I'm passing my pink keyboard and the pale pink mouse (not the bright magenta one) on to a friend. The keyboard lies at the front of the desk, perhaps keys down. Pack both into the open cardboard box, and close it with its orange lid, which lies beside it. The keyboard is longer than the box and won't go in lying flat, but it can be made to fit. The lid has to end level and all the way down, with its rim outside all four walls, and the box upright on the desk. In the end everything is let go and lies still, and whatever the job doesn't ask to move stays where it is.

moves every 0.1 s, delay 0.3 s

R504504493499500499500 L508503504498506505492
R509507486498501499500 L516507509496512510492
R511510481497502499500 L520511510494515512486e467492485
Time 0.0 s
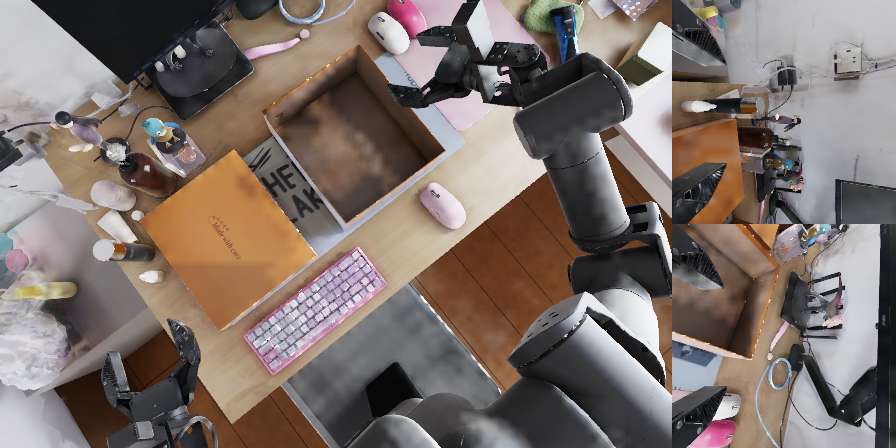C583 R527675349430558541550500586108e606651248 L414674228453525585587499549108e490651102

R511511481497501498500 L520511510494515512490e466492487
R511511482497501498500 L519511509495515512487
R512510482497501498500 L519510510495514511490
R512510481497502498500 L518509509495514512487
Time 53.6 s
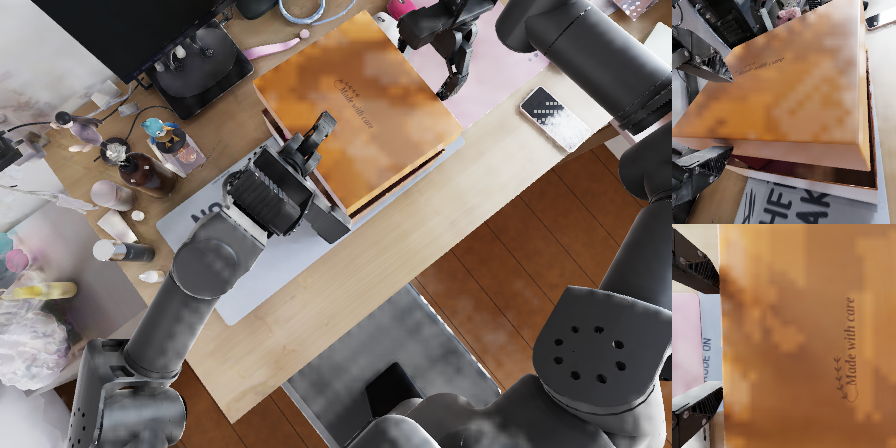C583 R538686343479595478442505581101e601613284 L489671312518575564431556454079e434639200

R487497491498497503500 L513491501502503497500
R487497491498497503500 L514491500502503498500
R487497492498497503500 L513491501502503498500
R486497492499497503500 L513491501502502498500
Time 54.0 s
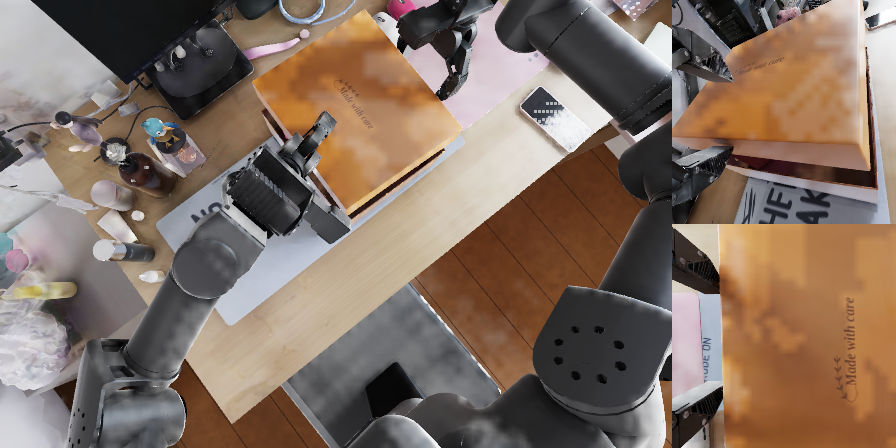C583 R538686343478595479442505581101e601613284 L489671312518575564431556454079e434639200

R486497492499497503500 L513491501502502498500
R487497492499497503500 L513491501502503498500
R488498491498497503500 L514491500502503497500
R487498492498497503500 L514491500502503497500
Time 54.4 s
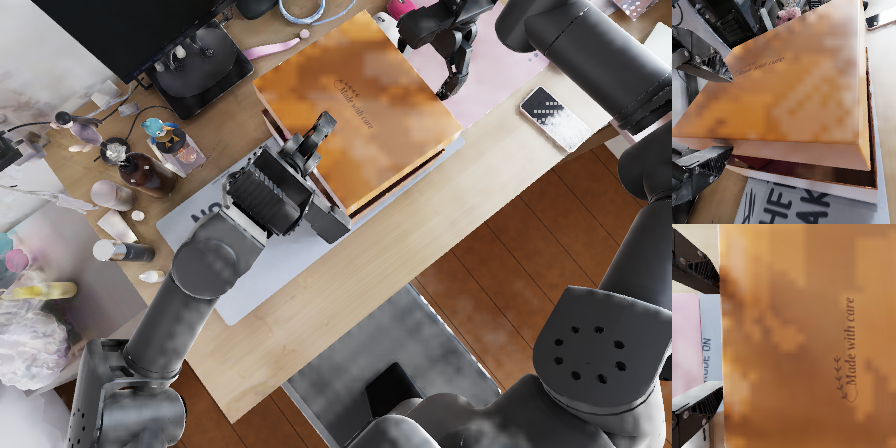C583 R538686343478595478442505581101e600613284 L489671312518575564431556454079e434639200

R487506492497496504500 L514498500501502498500
R485515492496496505500 L514504500500501499500
R485519491496496504500 L514509500499501500500
R485519490496496504500 L513510500e500494505
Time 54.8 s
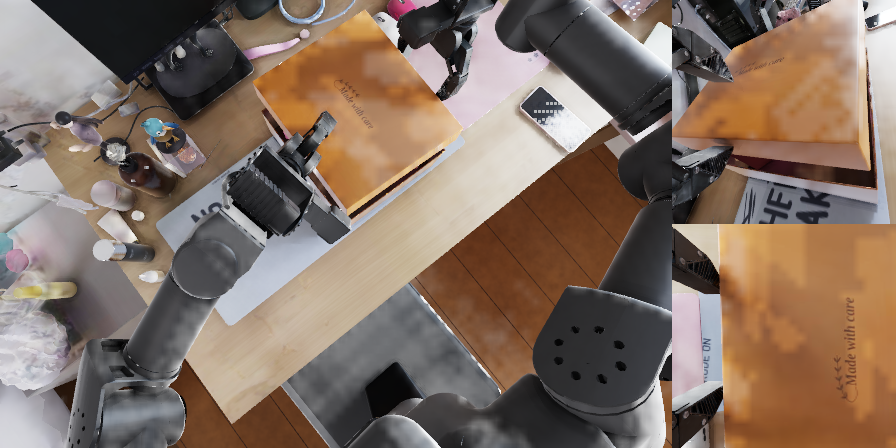C583 R538686343478595478442505581101e600613284 L489671312518575564431556454079e434639200

R486516491497496504500 L513509500e498494504
R485514491498497504500 L512507501501503499500
R486508488499497503500 L512501498501502498500
R486502485499497503500 L512494495502502498500
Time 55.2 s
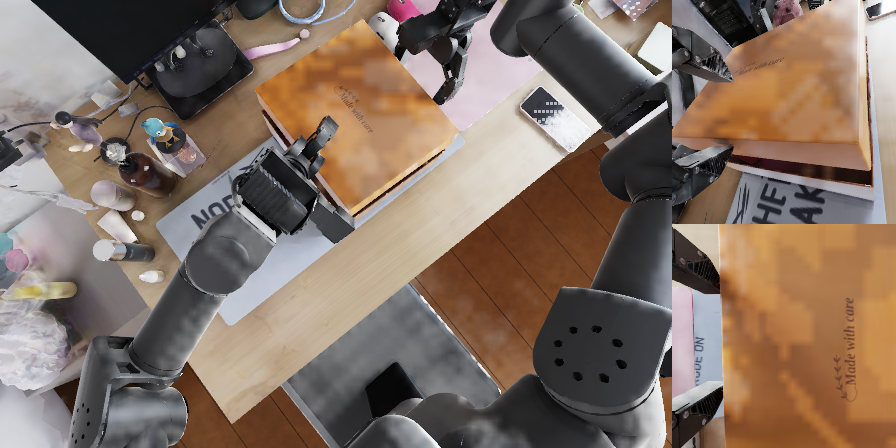C583 R537694343476594475440507580101e597617284 L490678312516577562430553452079e434639200

R487498484498497503500 L513492493502503498500
R487498483498497503500 L513492493502503498500e493495499
R486499487500497502500 L513497496503502497500e493496498
R487501490501497502500 L513499498505503497500
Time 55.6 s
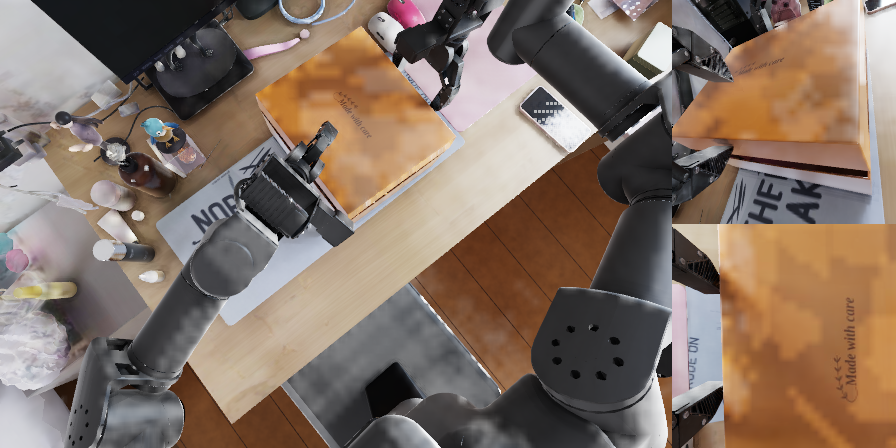C583 R537697341476594475441506580101e597618284 L489680310515577562430553452079e433639199

R487502491502497503500 L514501498505503498500
R488503490502497502500 L514502498505503497500
R489501490500497502500 L515499498504503497500
R488501490499497503500 L514498499503503497500
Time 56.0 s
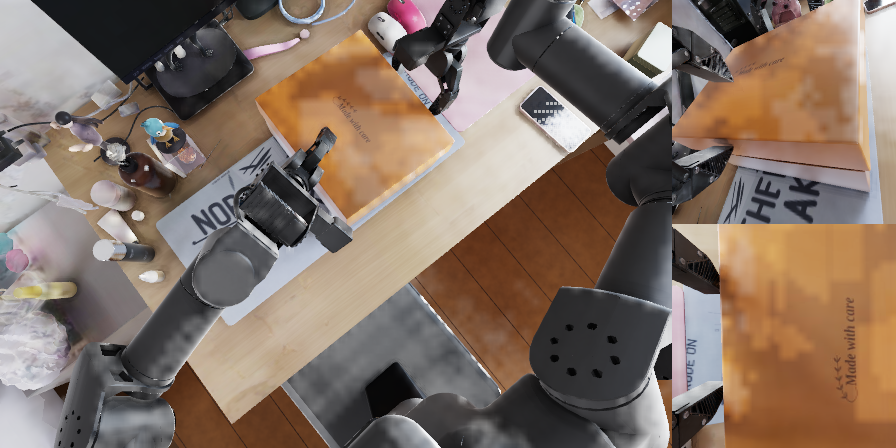C583 R537698340476595478441504580101e600617283 L489682309515575564430554453079e431639197

R488502492500497503500 L514497500503503497500
R487502491500497502500 L513497500503502498500
R487502491500497502500 L513499500503502498500
R488502491500497502500 L514499500504503497500e497498500
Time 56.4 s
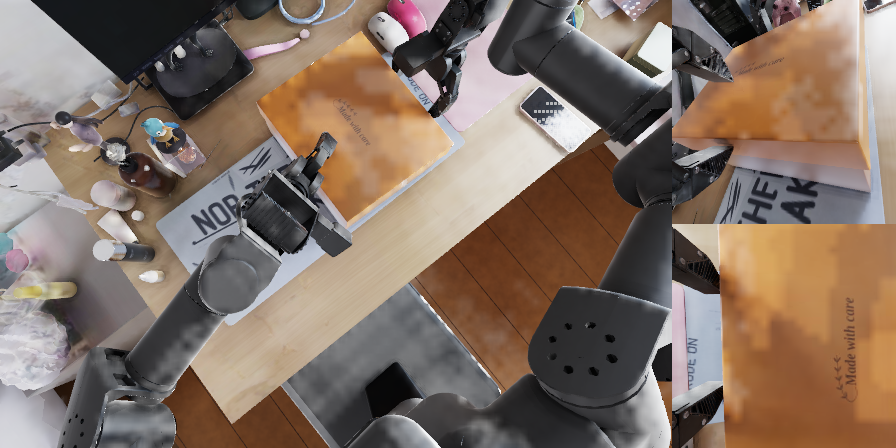C583 R537699340477595480441502580101e601617282 L489685308516573566431556455079e430640195

R488502491500497503500 L514498500503503497500e497496500
R487500491499497503500 L513494500502503498500
R488498491499497503500 L514491501502503498500
R488498491499497503500 L514491501502503498500
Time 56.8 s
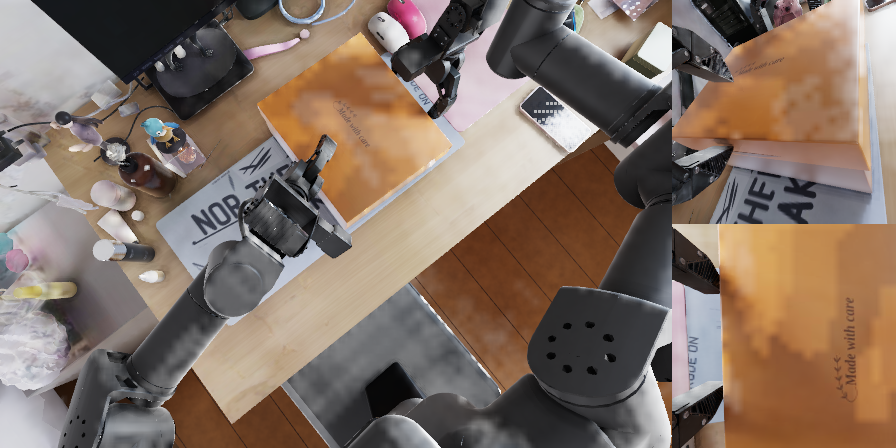C583 R537700340478596483440501580101e601617282 L489687308516572567431557456079e430641194

R488498491498497503500 L513490501502503498500
R488498491498497502500 L513490501503503497500
R487498491498497502500 L513490502503502497500
R486498491498497503500 L512491501502502498500
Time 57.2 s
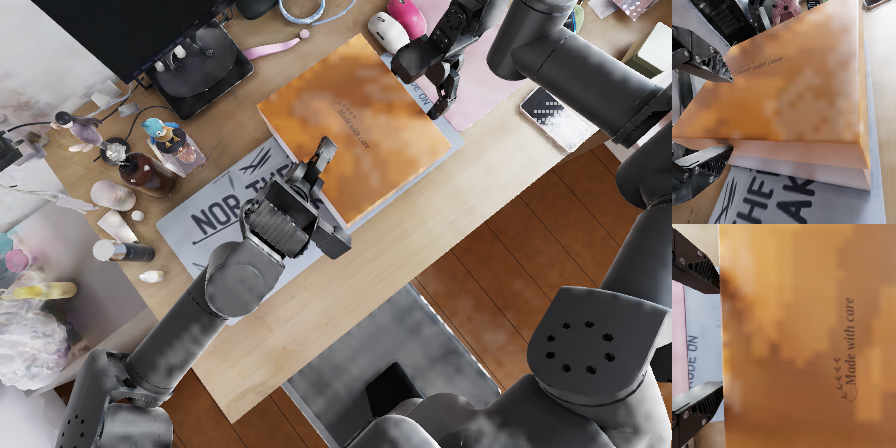C583 R537701340478596483440500580101e601616282 L489688308516572567431557456079e429640194

R486499491498497503500 L512492501502502498500
R487499491498497503500 L512491501502502498500
R487498491499497503500 L512491501502502498500
R487498491499497503500 L512491501502503498500
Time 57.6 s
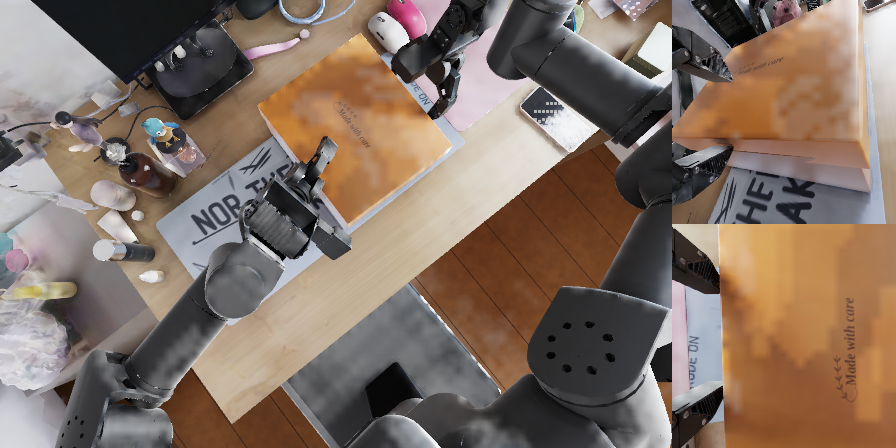C583 R537700340478596483440501580101e601616282 L489687308517572568431558456079e429640194

R487499490498497503500 L512492501502503498500
R487499490498498503500 L512491501502502498500
R487499490498498503500 L512491502502502498500
R487498491498497503500 L513491501501503498500
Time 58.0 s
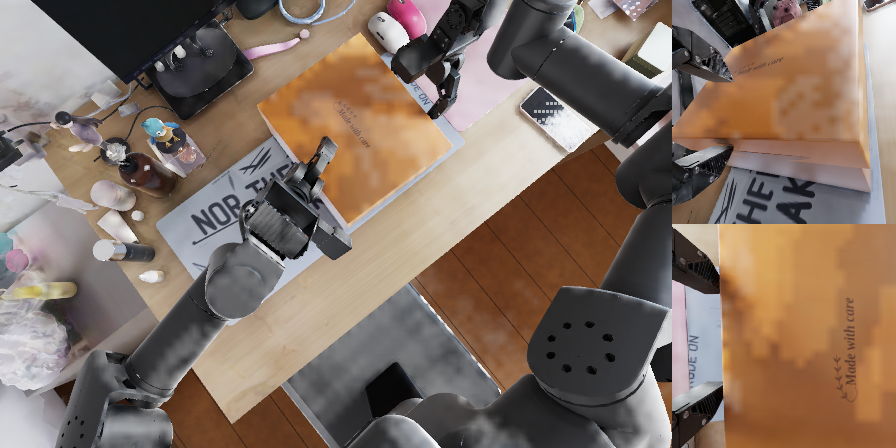C583 R537700340478596483440500580101e601616282 L489687308517572568431558456079e429640194

R487498491498497503500 L513492501501503498500
R487498491498497503500 L512491502502502498500
R487498491498497503500 L512491502502502498500
R487498491498497503500 L512491502502502498500
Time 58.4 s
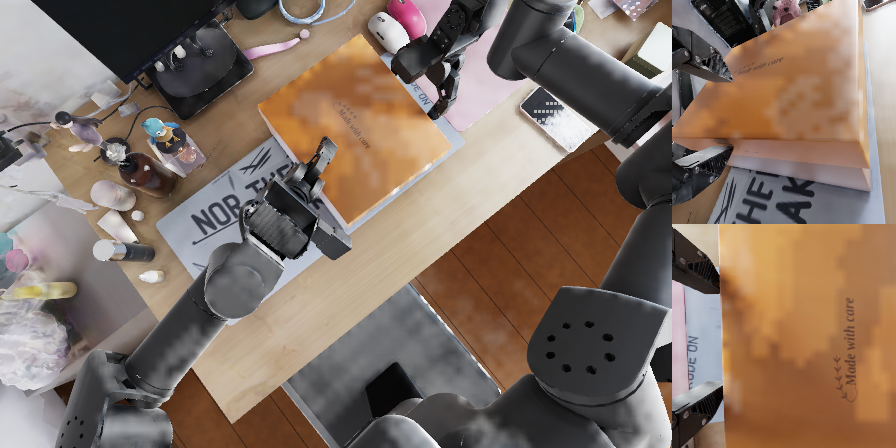C583 R537701340478596483440500580101e601616282 L489688308517572567431557456079e429640194

R487498491498497503500 L512491502502502498500
R487498491499497502500 L512491502502502498500
R487498491499498502500 L512491502502502498500
R487498491498497503500 L512491502502502498500
R487498491498497503500 L512491501502502498500
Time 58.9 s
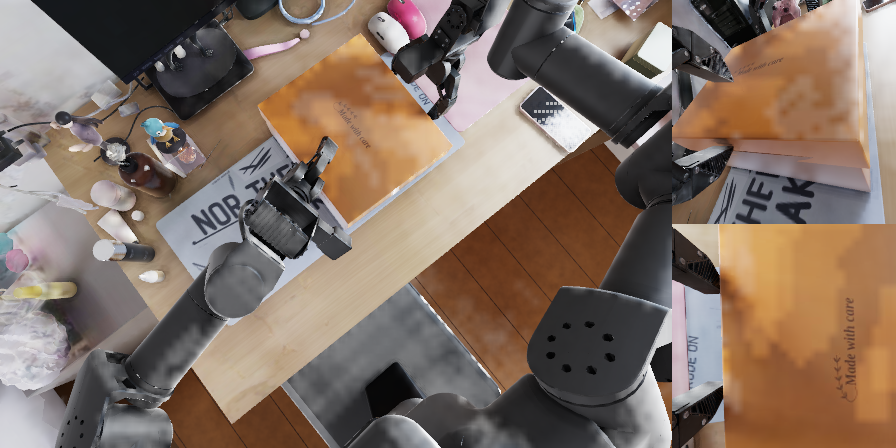C583 R537701340478596483440500580101e601616282 L490687308517572568431558456079e429640194

R487498491498497503500 L512492501502502498500
R486498491498497503500 L512492501502502498500
R486498491498497503500 L512492501502503498500
R486506491499497503500 L511500502502503498500
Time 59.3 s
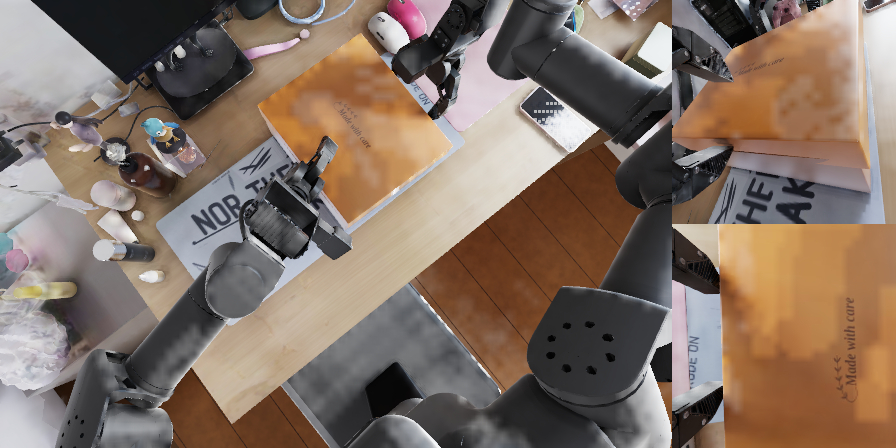C583 R537701340478596483440501580101e601616282 L490687308517572568431558456079e429640194

R485514491499497503500 L511508502502503498500
R486518490498497503500 L511512501
R486518490497497503500 L512510501
R487514490498498502500 L512505502
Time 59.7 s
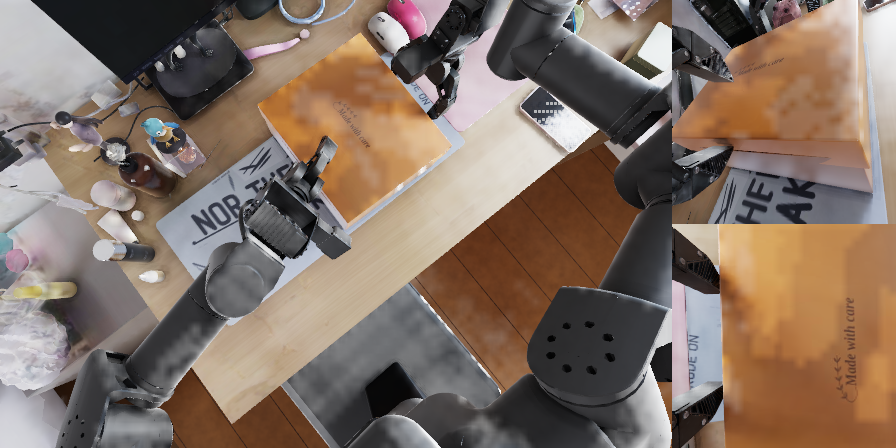C583 R537703341478596484440500580101e601618282 L489690308517571568431558457079e430641193

R487510490498498502500 L512502502
R492504494499498502500 L508496501501501499500
R497501496499499501500 L504495499500500499500
R503499500 L498494496
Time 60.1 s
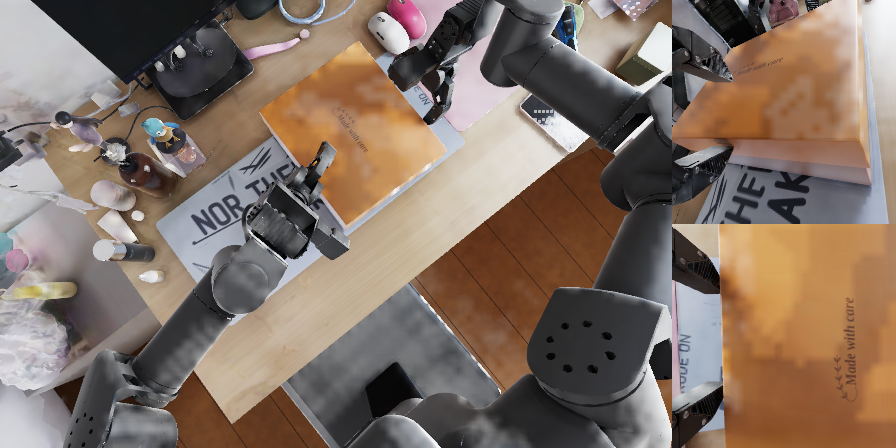C583 R537708341478596483440500580101e599620282 L489695308517571568431558457079e431642193

R508498505499500499500 L493493494500500500500
R511485506 L491482493
R509471504 L494470492
R512458502 L498457491
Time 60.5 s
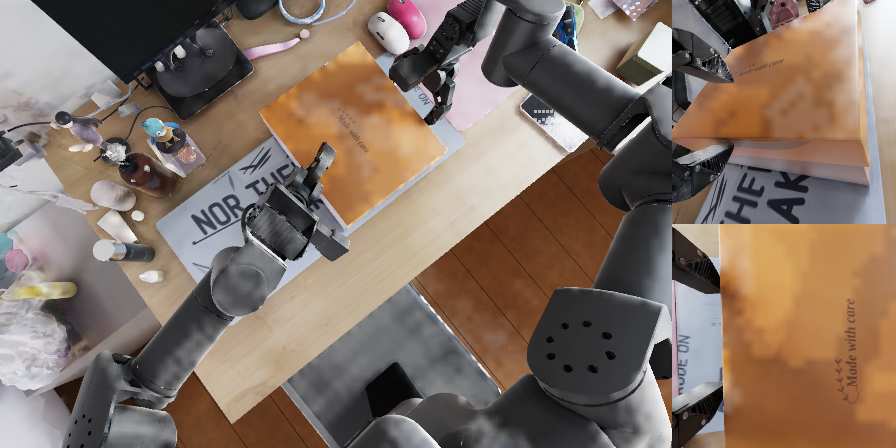C583 R539709341478596482440501580101e599619282 L488694307517571568431558457076e429642192

R513453499 L499452489
R513458498 L501455490
R512465497 L501461491
R507481498 L500478495
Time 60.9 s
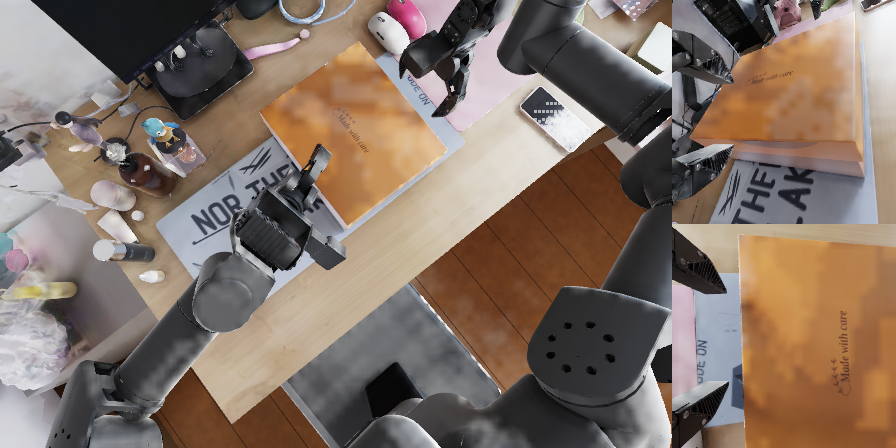C583 R542694341478596482440501580100e603613281 L487680302517572567431557456076e425639190

R504493500 L499490500
L498498500
L499498500
L499498500
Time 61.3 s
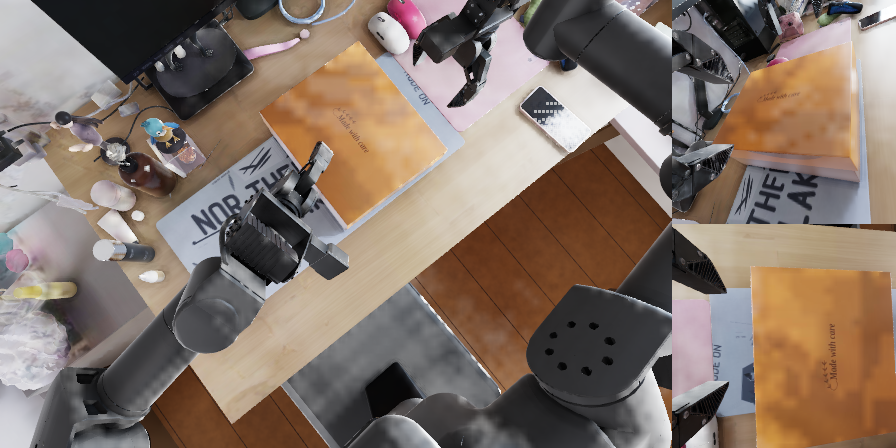C583 R545686340478596482440501580100e608606280 L488671300517571568431558457076e423637190

L499498500
L499498500
L499498500
L499498500
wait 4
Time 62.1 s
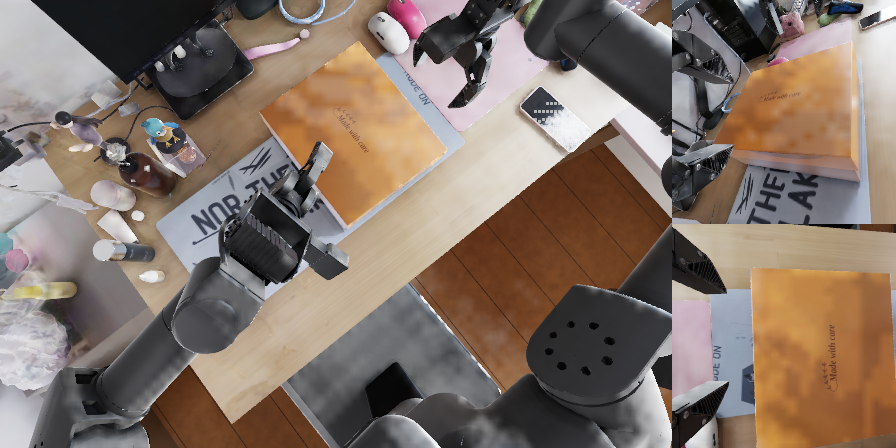C583 R546686340478596482440501580100e608606280 L488671300517571568431558457076e423637190

hold
hold
hold
hold
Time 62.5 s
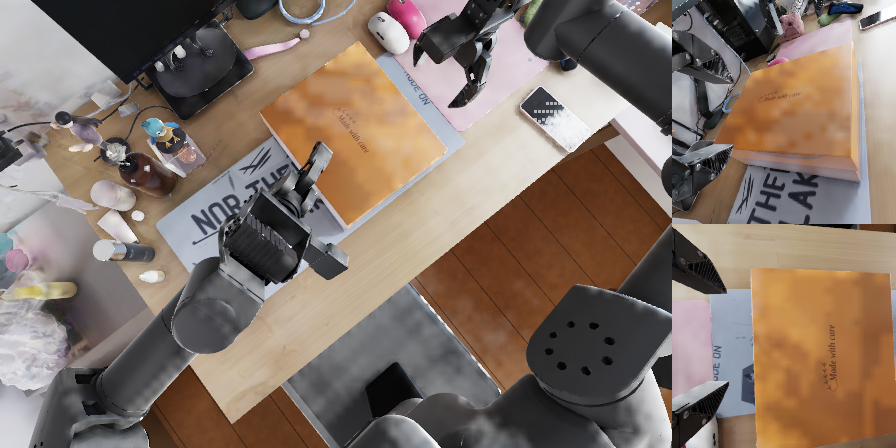C583 R546686340478596482440501580100e608606280 L487671300517571568431558457076e423637190

hold
hold
hold
hold
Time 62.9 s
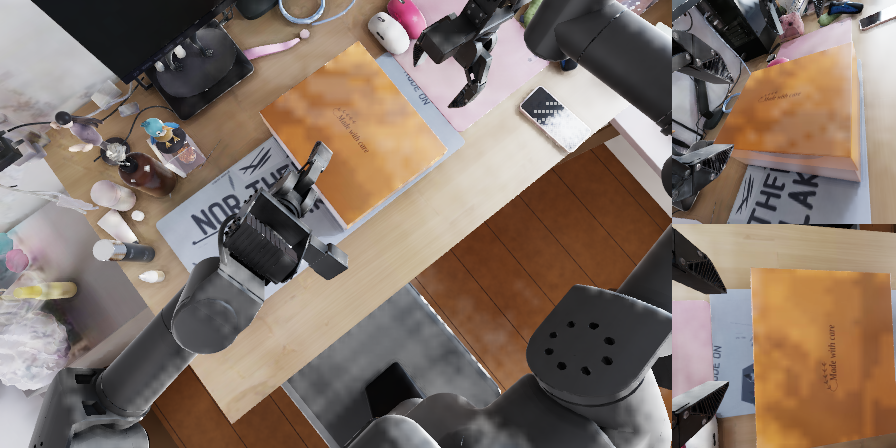C583 R546686340478596482440501580100e608606280 L487671300517571568431558457076e423637190

hold
hold
hold
hold
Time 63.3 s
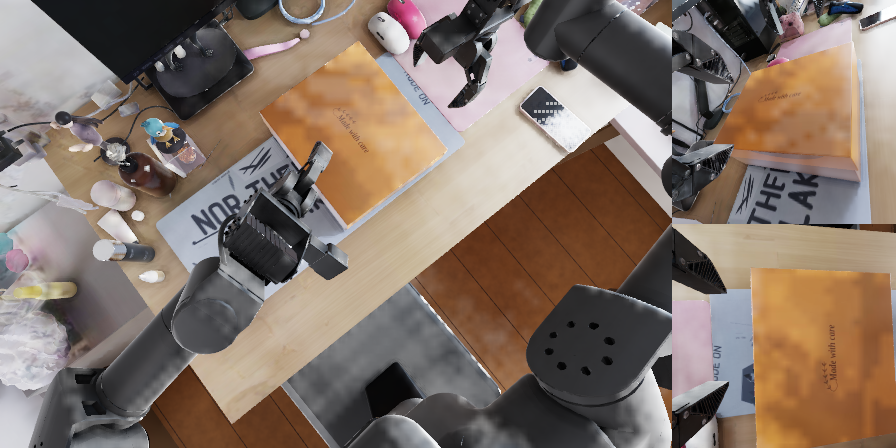C583 R546686340478596482440501580100e608606280 L487671300517571568431558457076e423637190

done
